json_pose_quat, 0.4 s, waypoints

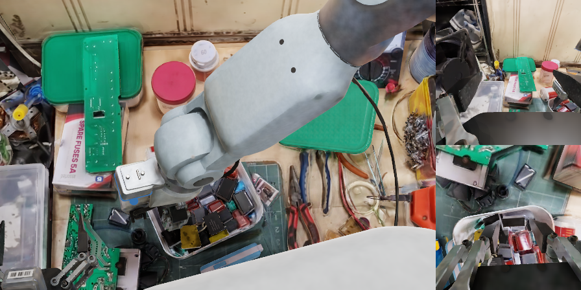R 323 58 55, -1 21 -98, 100 6 0, 47. L 307 209 263, 96 -15 -24, -15 -99 1, 101. Camera 84 24 1069, 31 -8 -95, -25 -97 0
{"right": {"position": [0.323, 0.058, 0.055], "rotation": [0.077, -0.681, -0.724, -0.073], "gripper": 0.047}, "left": {"position": [0.307, 0.209, 0.263], "rotation": [0.048, 0.785, -0.057, 0.615], "gripper": 0.101}}

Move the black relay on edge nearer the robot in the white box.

{"right": {"position": [0.323, 0.058, 0.045], "rotation": [0.078, -0.681, -0.725, -0.074], "gripper": 0.043}}
